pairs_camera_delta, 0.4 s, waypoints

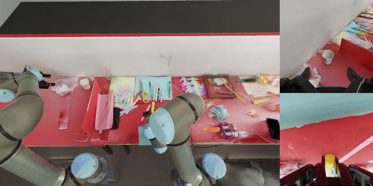R 94 141 1116, 12 -25 96, -99 -12 9, 23. L -594 -87 1008, 60 -3 80, 61 67 -43, 87. Camera 1041, -1 -53 -85

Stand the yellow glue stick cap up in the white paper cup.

R: position x=-18 y=-44 z=-37 rotation rx=-1.3 ry=-1.5 rz=+5.4 grip=-23 | L: position x=+0 y=+0 z=+0 grip=+1
